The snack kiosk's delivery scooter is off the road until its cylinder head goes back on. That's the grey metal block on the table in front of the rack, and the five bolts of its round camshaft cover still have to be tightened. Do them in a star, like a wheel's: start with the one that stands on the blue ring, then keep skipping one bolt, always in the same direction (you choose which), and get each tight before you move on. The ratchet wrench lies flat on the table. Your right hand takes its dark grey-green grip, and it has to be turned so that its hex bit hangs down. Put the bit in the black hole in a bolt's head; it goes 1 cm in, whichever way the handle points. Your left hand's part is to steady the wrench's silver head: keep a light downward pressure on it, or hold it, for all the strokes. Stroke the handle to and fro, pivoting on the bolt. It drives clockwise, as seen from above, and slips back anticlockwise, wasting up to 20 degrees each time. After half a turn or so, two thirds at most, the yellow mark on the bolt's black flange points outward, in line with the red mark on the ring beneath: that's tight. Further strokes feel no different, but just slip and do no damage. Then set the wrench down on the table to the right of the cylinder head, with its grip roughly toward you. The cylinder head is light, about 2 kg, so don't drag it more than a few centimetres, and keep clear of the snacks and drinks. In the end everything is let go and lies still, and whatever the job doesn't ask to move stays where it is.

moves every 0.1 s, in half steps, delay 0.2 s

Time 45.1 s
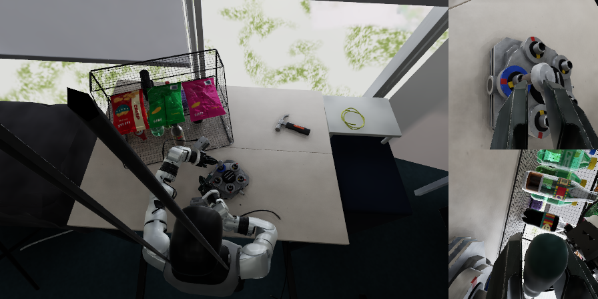C561 R482722343461530587471406520019e541714286 L500719358581558510549443434013e452687314

R494502503502506496490 L499512494
R504502476500474498490 L499512494
R509498445498434500490 L499512494
R520496436496420502490 L502512496
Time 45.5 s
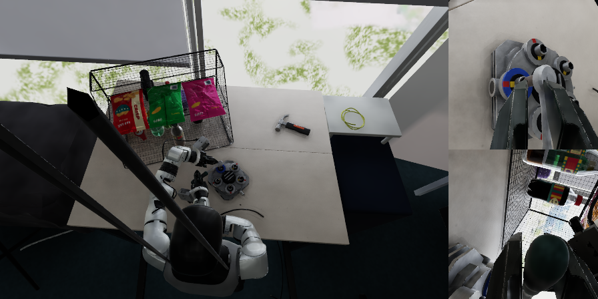C561 R480722348482530594475406525019e527714288 L500719358581558510549443434013e453687314

R522492436495414507490 L502510496
R524494439491418509490 L507484505506502495500
R518492452489430511490 L505478508506502495500
R519494466489444509490 L505482506506502495500
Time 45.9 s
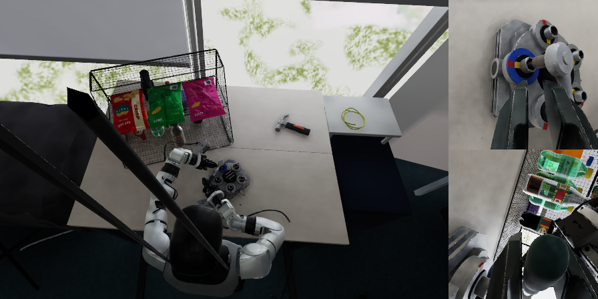C561 R487723339445530578463407510019e552709284 L499724356578562507552442437013e453688313

R497494484491476509490 L501488506
R479494494493502509490 L498498502
R463494510495532509490e456558504
R459496516496544504490e432574508
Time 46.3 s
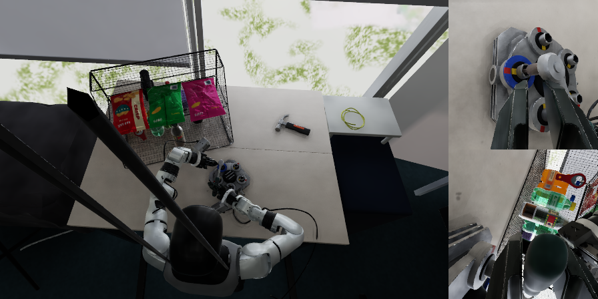C561 R491723335427531560462408501019e563699281 L500721357580560508550443435013e453687313

R456496526496558502490
R457498530496562500490
R459504536496566500490
R470512543494568497490
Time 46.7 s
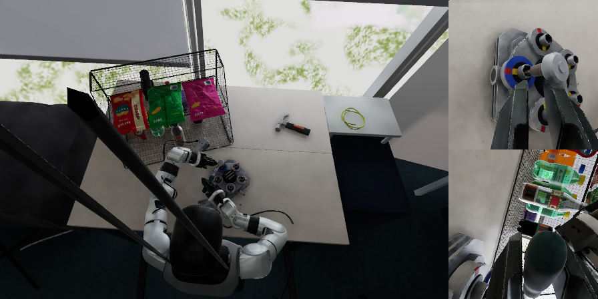C561 R484721340448529580469406513019e549711284 L500721357580560509550443435013e453687313

R475512534496552496490
R495516533495544494490 L504498498
R498512516496522496490 L504498498
R499510506496510498490
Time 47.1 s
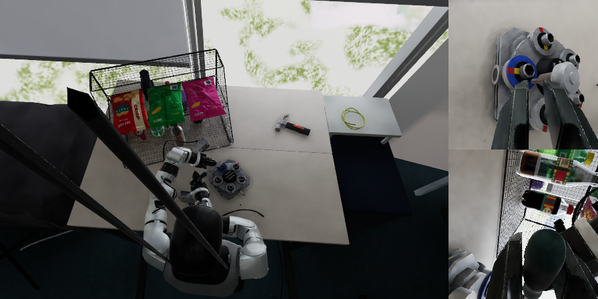C561 R478720347479528594476406523019e526716288 L499721357579560509550443435012e453687313

R496506498
R489504495
R487502495
R487502495
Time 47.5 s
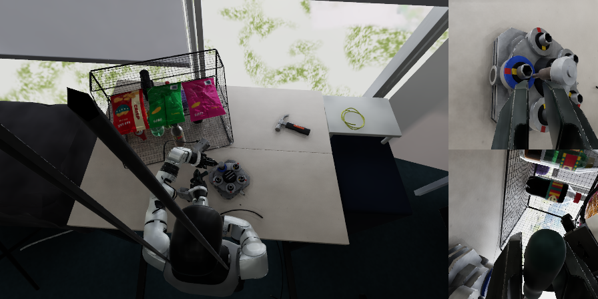C561 R479721349488528595477406525019e522715288 L500721357580560508550443435012e453687313

R489504495
R492504497
R494502497
R496502498
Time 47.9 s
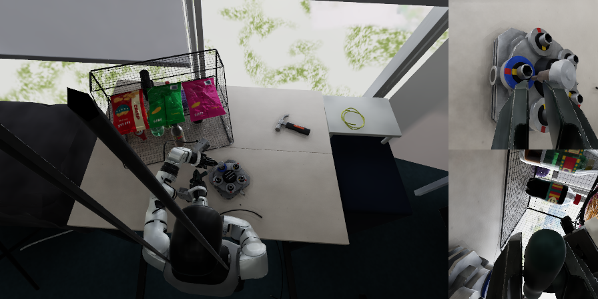C561 R478721349487529595477406526019e521715288 L500721357580560508550443435012e453687313

hold
hold
R498494498 L500476502
R498488498 L501454506
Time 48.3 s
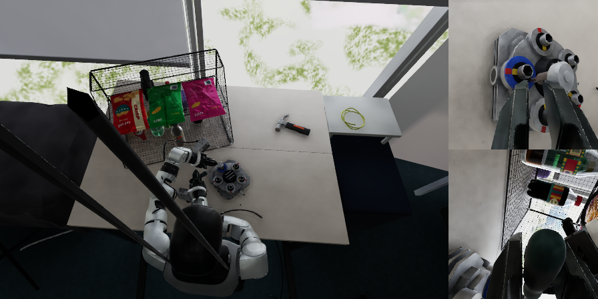C561 R478722349487530595477406526019e521715288 L500721357580560509550443435012e453687314

R500484498 L497450508
R500478500 L493464507
R504476502 L488482505496496504500
R508474501 L488482505498496504500
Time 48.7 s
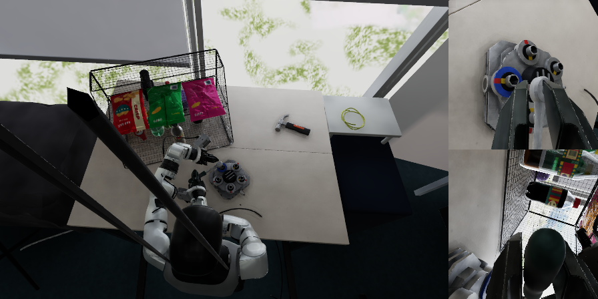C561 R477720348485531594476407527019e521714288 L501714358581558508548442434012e454683314

R510476497502498500490 L486484503
R512478495502492500490 L484486503
R518486478502472500490 L478492502
R523490464500452500490 L472496501
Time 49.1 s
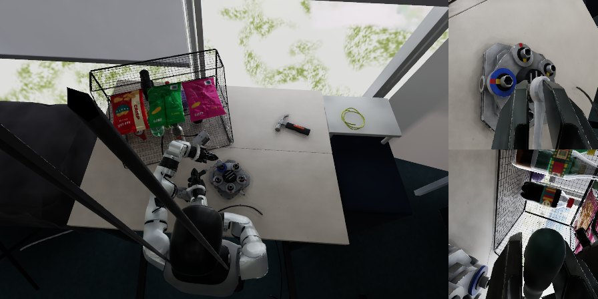C561 R477716348484530594476407526019e524713290 L500710358581558508548441435012e454680315

R529496443498428502490 L462502498
R534496433496412504490 L457506494
R540494434495408507490 L457506492
R538488438493406511490 L461504494
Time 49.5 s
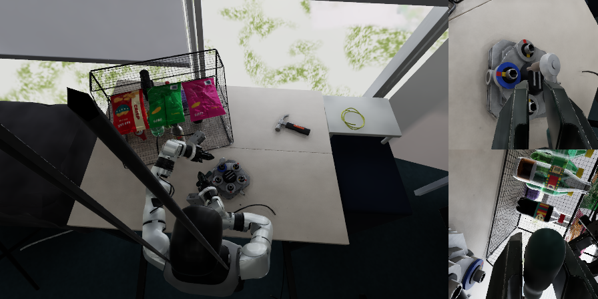C561 R482716344464530588468407519018e539712290 L496708358580559509549442435012e451680314

R526490451493420513490 L463508493
R536494473495438511490 L463512495
R521494488495466511490 L476510496
R520498502496490504490 L488506499
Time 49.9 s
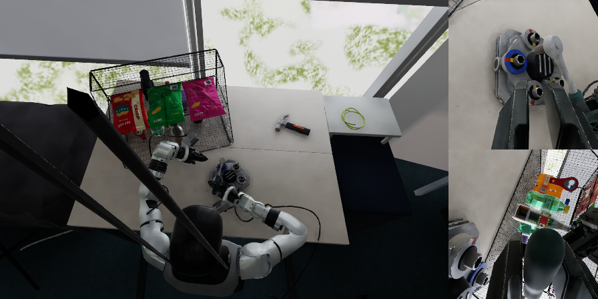C561 R491716333421532553462407499018e565695282 L489709356580559508549442435012e445681313

R511494507 L494504501
R511492511 L494504503
R511494513500506502490 L492504505
R511494513500506502490 L492504505
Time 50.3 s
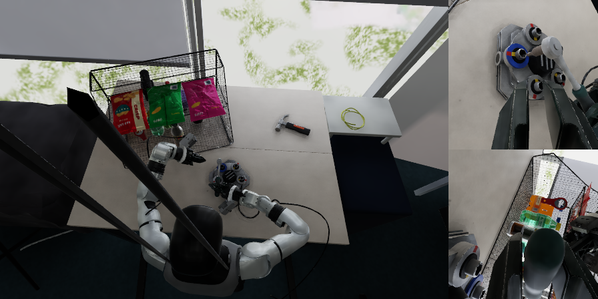C561 R492717331415530542465406496019e566692282 L488710356580559508549442435012e443682312

R509494511 L494504505
R507496507 L494504503
R505498506 L496502502
R502500504
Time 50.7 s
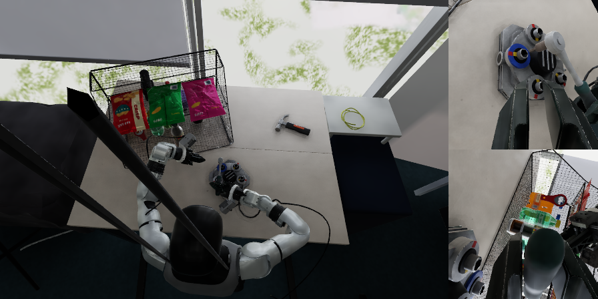C561 R493716332415530544465406497019e566692282 L487710356580559508549442435012e443682312

hold
hold
hold
R509500487498496500490 L507500491502504500500
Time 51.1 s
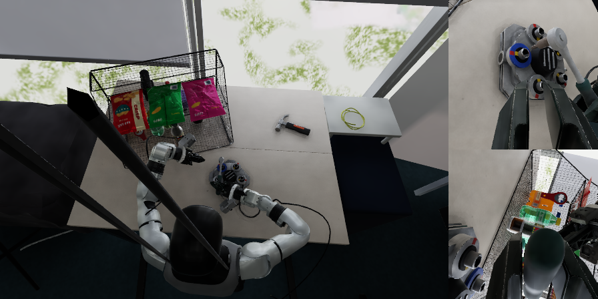C561 R494716332415530544466406497019e566692281 L487710356580559509550442436012e443683312

R518500476498490500490 L512500481504506498500
R528500457496484502490 L521498466506510495500
R531500443497478506490 L528494457505512491500
R538502436496476504490 L534494453505514491500
R538502432496474504490 L534492453507514489500
